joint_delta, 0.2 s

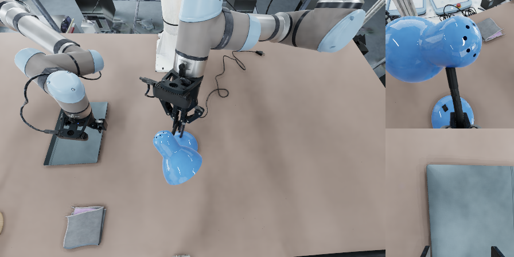R joints 43 -68 96 -99 108 53, 497 -391 57, -1 -30 -95, -5 -95 30, 87. L joints -38 -144 -90 -95 -100 -42, 582 -6 251, 38 -19 -91, -44 -90 0, 13. Camera 803 6 704, -42 7 -91, 6 100 5

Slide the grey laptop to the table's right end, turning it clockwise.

R508484509521513495501 L506497505508513504487
